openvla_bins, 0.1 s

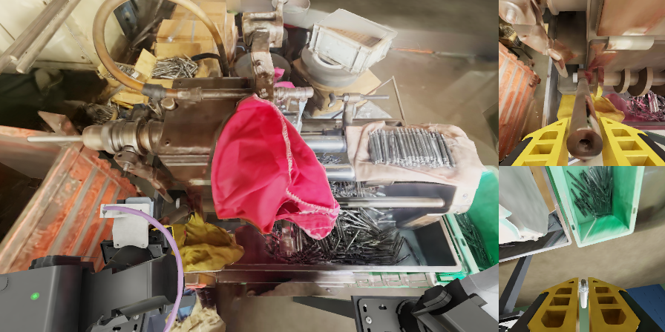R 664 33 499, 9 70 71, 97 10 -22, 5. L -185 128 453, 1 -27 96, 100 -1 -1, 25. Camera 539, -1 -48 -88

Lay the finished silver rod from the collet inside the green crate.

139 136 131 127 122 116 0 128 128 128 128 128 128 0
